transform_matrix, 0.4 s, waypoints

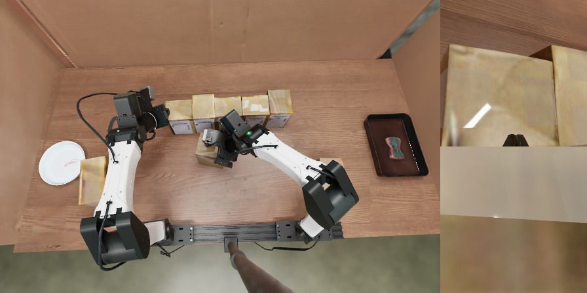R 296 48 101, 11 48 -87, 98 -21 1, 93. L 406 223 208, 66 -36 -66, -1 -88 48, 0. Camera 34 43 908, 32 0 -95, -3 -100 -1
right matrix: 0.177 0.978 0.107 0.296 0.852 -0.207 0.481 0.048 0.493 0.006 -0.870 0.101; gripper: 0.093
left matrix: 0.752 -0.011 0.659 0.406 0.306 -0.880 -0.364 0.223 0.584 0.475 -0.659 0.208; gripper: 0.000

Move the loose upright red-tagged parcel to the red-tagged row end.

right matrix: 0.180 0.978 0.103 0.296 0.851 -0.207 0.483 0.048 0.494 0.001 -0.870 0.102; gripper: 0.067
left matrix: 0.749 -0.009 0.663 0.406 0.310 -0.879 -0.361 0.223 0.586 0.476 -0.656 0.208
